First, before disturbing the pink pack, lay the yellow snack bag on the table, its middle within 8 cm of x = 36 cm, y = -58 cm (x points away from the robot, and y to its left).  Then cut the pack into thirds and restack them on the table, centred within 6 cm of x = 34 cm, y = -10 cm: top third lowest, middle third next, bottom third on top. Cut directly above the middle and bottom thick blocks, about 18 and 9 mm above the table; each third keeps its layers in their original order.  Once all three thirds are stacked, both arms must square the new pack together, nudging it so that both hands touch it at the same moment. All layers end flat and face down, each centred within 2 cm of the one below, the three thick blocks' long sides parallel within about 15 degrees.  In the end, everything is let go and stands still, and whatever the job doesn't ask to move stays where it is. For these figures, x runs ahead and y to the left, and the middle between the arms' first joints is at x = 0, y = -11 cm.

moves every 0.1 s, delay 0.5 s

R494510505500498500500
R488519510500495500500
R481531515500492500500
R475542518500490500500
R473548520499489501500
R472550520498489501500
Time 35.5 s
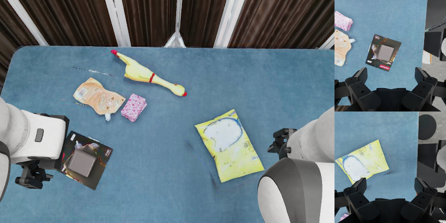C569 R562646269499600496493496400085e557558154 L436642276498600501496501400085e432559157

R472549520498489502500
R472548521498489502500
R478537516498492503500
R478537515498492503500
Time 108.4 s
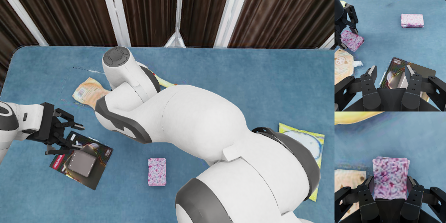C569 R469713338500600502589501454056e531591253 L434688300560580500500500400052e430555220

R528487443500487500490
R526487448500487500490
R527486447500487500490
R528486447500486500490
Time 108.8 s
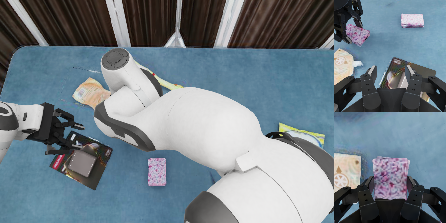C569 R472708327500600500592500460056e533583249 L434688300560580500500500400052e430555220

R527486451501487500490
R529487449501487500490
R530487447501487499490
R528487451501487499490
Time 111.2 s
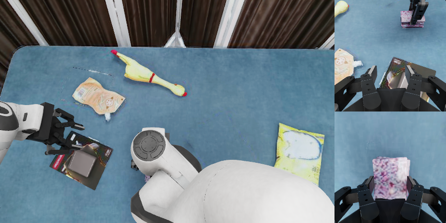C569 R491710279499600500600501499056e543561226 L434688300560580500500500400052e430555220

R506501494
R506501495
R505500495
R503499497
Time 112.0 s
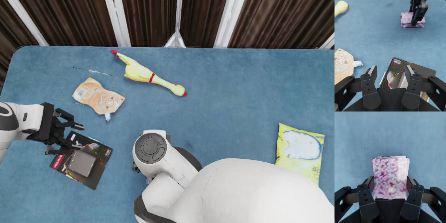C569 R492713277500600500600500499056e543561227 L434688300560580500500500400052e430555220

R501496501
R501497500
R501498499
R501499499
R501500499
hold
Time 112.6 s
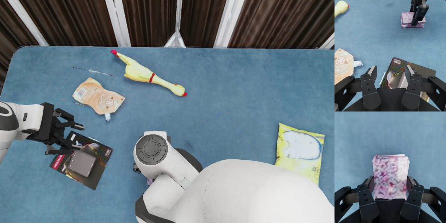C569 R493712277500600500600500500056e543561227 L434688300560580500500500400052e430555220

hold
hold
R500501499499500500520 L507506495
R500501499499500500520 L515512489
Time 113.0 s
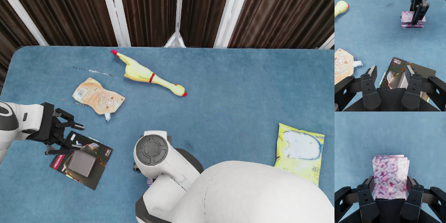C569 R493712277500600500600500500056e543561226 L434688300560580500500500400052e430555220

R501490500499507500520 L523518483
R502480500499513500514 L528524479
R503478500499518500500 L528527477
R505479499499521501500 L528528477
R507485498499523501500 L526527477500500503500
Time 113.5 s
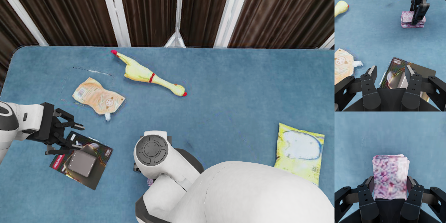C569 R493712277500600500600500500063e543560225 L435688299560580500500500400052e430555220

R509492496498525502500 L526527477500500504500
R511497496498527502494 L525527477500500504500
R512500497497528502494 L525527477501500504500
R512500499497528503492 L525527477501501504500
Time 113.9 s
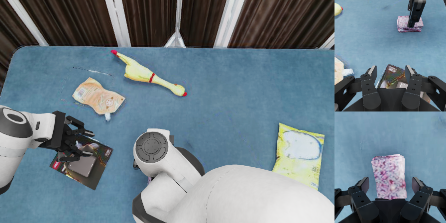C569 R493707278500600500599500485076e544559222 L444694294562579499500499400052e431555221

R512500500498528503500 L524527476500501504500
R513500501499528503495 L524527477500501504500
R513500501499528503500 L524527477500500504500
R512500501499528503500 L522524480500500504500
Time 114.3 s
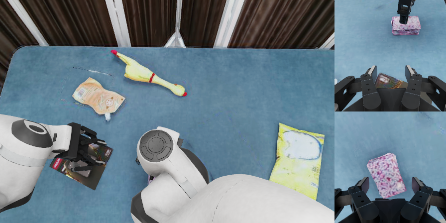C569 R496705277499600499592500460070e545557219 L452700288562579500500499400052e434555223

R512500502499528503500 L520521483500501504500
R512500502500528503495 L514516487500501504500
R512500503500528503495 L509512491500501504500
R512501502500528503493 L506509493500501504500
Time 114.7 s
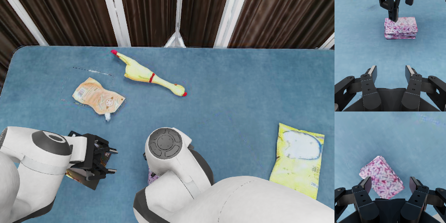C569 R499706277498600497577500436065e545557218 L461707283562579500500500400052e438556225

R512501502500528503500 L505508494501500504500
R511501502500528503500 L506508495501500504500
R511501502500529503500 L507509494501500504500
R509502502500529503495 L507509493500501504500
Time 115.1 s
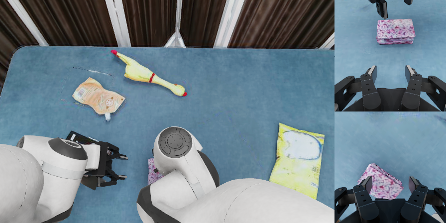C569 R502706277496600497556500417061e546556217 L467711279561579499500499400052e441558228

R509502502500528503495 L507509494500501504500
R508505502500524503493 L506509495500501504500
R507508502501520503500 L506508496500501504500
R503517503501513502494 L507508497500501504500
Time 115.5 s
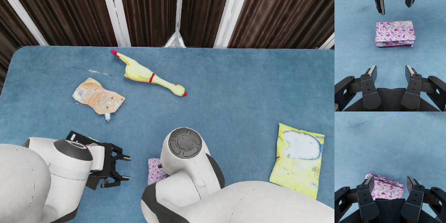C569 R505706277493600497531499405058e547556216 L470711279562579500501500400052e442558228

R499526502501508502500 L507508498501500504500
R496526502500504501500 L505508499501500504500
R495523503 L504508499501500504500
R495518503 L505508499500501504500
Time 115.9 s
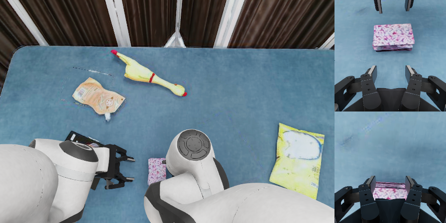C569 R508707277491600498506499400051e547556217 L473712278561579499500499400052e443558228

R495512506 L506508499500501504500
R495509508 L507509499500500504500
R492511508 L508509499500500504500
R489514507 L508510499500500504500
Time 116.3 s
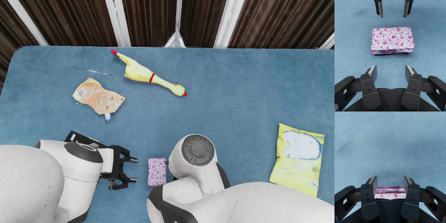C569 R509711276491600500500500400048e546557219 L476712278562579500500499400052e444559229

R490514505 L505509499500500504500
R490512503 L505509500501500504500
R490509503 L505508500501500504500
R492505503 L503508499501501505500
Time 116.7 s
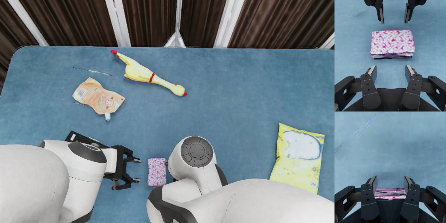C569 R508712276490600500500500400048e545558221 L478713278562579499500499400052e446559229

R492504503 L503507499500501505500
R492503503 L503507499500500504500
R492503502 L504506499500500504500
R492503502 L504506499500500504500
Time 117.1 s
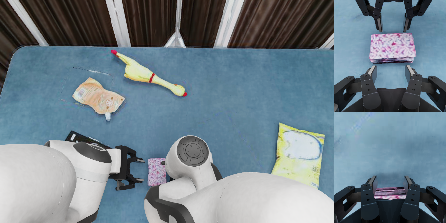C569 R505715277490599499500499400048e544559224 L481714278562579500500499400052e447560230

R494504502 L502506499500500504500
R495504502 L501506499500499504500
R495504502 L501506499500499504500
R495504502 L500506499500500504500
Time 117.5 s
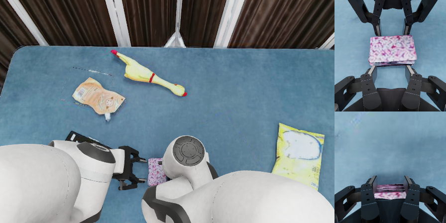C569 R503715277490599500500500400048e543560224 L483714278562579499499500400052e448560230

R495504502 L500506499500500504500
R495503502 L500506499500500504500
R495503502 L500506499500500504500
R495502501 L500506499500500503500
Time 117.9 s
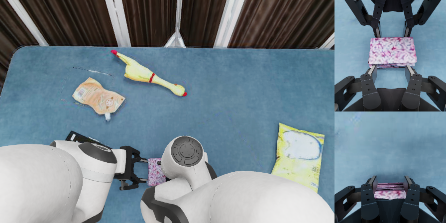C569 R503715277490600500499500400048e543560224 L483714278561579500500500400052e448560230

R496502501 L500506499500500503500
R496501501 L500506499500500503500
R496501501 L500506499500500503500
R496501501 L500506499500500503500
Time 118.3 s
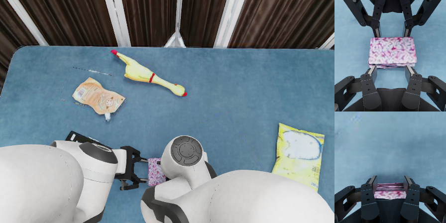C569 R503715277490600500500500400048e543560225 L483714278561579500499500400052e448560230

R496500501 L500506499500500503500
R506497500 L490503499500500503500
R516494500 L480500499500500503500
R524486500 L471491499500500503500
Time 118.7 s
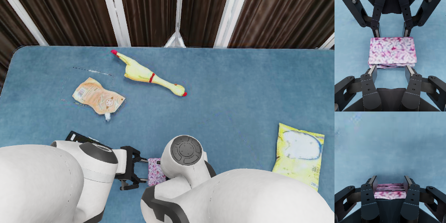C569 R503716277490600499500499400048e543560225 L483714278561579500500500400052e447560230

R532477500 L463482499500500503500
R538459498 L460464498
R541443494 L462446495
R539437490 L470438493
R535438486 L476437490501498498500
R527455483 L486452486501498497500
R520473482 L492469484
R515487482 L496484484
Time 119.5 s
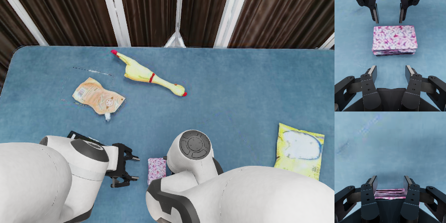C569 R509711281490599499498499400048e546558221 L473711280557582498498499400052e444558226

R513495484 L497492485
R511498485 L496495487
R510497487 L497494491
R510495489 L498493495
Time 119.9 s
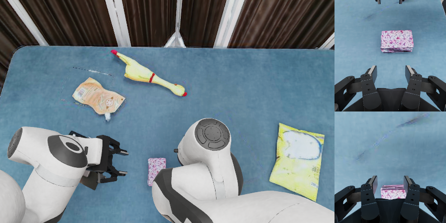C569 R515697281490600501498501400048e550553208 L468697281559581501500502400052e437553214

R508494493 L499493498
R505494496 L499495499
R501495498 L500498500
R499498499
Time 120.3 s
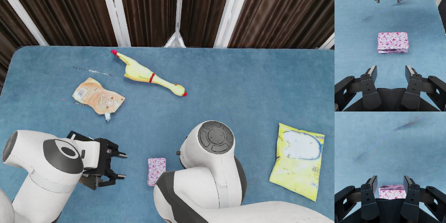C569 R516697279490599500499499400048e550552204 L468697278558581499499499400052e435552210

L500502501
R499502501 L500502501
R499503502 L500502501
R499503502 L500502501
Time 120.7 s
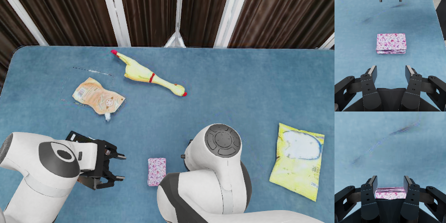C569 R518695277490599500500500400048e551551201 L467695277559581500500500400052e434551208

R499503502 L500502501
R499503502 L500502501
R499503502 L500502501
R499503502 L500502501
R499503502 L500502501
R499503502 L500502501
R499502502 L500502501
R499501503 L500502501
R499500504 L500502501
R499499503 L500502501
R499499502 L500502501
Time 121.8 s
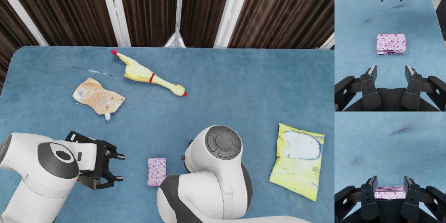C569 R518695277490600500500500400048e551551200 L467695277559581500500500400052e434551207

L500502501
L500502501
L500502502
L500501502
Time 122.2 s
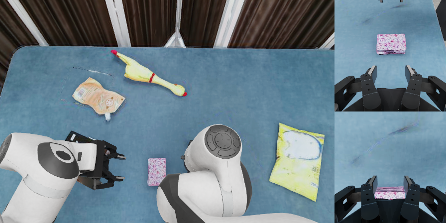C569 R518696277490599499500499400048e551551201 L467695277559581500500500400052e434551207

hold
hold
hold
hold
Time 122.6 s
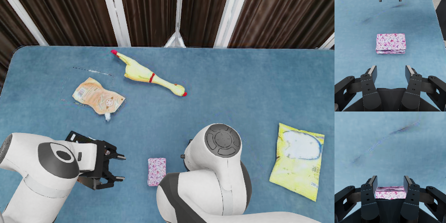C569 R518695277490599499500499400048e551551201 L467695277559581500500500400052e434551208

hold
hold
hold
hold
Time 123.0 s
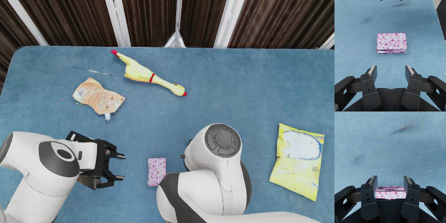C569 R518695277490599499500499400048e551551201 L467696278559581500500500400052e434551208

hold
hold
hold
hold
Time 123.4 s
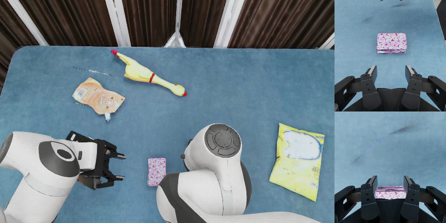C569 R518695277490599499500499400048e551551201 L467696278559581500500500400052e434551208

hold
hold
hold
hold
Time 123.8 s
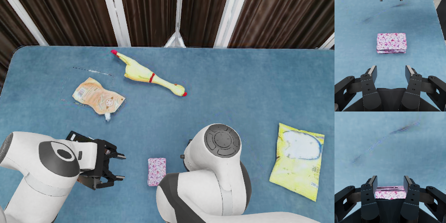C569 R518695277490599499500499400048e551551201 L467696278559581500500500400052e434551208

done
